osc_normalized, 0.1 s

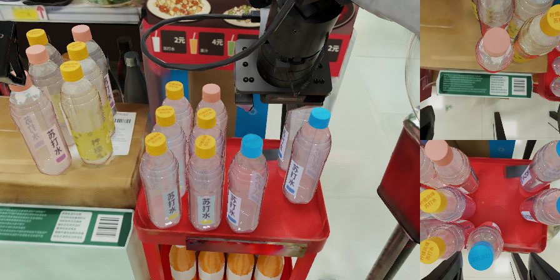R 282 -83 265, 43 1 -90, -1 -100 -1, 52. L 281 278 306, 47 -1 -88, 1 -100 1, 98. Camera -85 1 551, 72 -2 -70, -1 -100 1

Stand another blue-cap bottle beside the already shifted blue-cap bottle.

[0.038, -0.065, -0.014, 0.003, 0.001, 0.005, -0.08, 0.000, 0.000, 0.000, 0.000, 0.000, 0.000, -1.00]
